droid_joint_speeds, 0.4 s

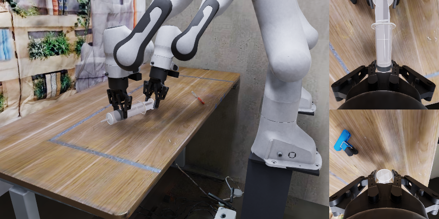R joints 36 29 3 -117 26 161 83, 510 169 75, 11 31 -94, -93 38 1, 46. L joints 6 23 2 -122 -1 144 76, 572 322 78, 0 0 -100, -92 38 0, 44. Camera -5 1186 522, 38 -84 -39, -91 -41 0

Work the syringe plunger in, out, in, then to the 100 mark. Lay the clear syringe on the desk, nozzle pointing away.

[-0.20, -0.21, 0.12, -0.35, 0.16, 0.11, -0.26, 0.92, 0.00, 0.00, 0.00, 0.00, 0.00, 0.00, 0.00, 0.95]
